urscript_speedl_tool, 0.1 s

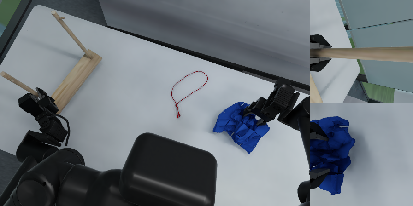R 409 981 183, -10 98 -15, 82 -1 -58, 55. L -461 888 264, -55 38 75, 81 0 59, 15. Camera 1122, 0 97 24, 100 0 0

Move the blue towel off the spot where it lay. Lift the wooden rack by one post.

speedl(in_tool([-0.090, -0.164, -0.071, -0.05, 0.00, 0.28]), a=5) # right
rq_move(220) # right
speedl(in_tool([0.000, 0.000, 0.000, 0.00, 0.00, 0.00]), a=5) # left
rq_move(255) # left
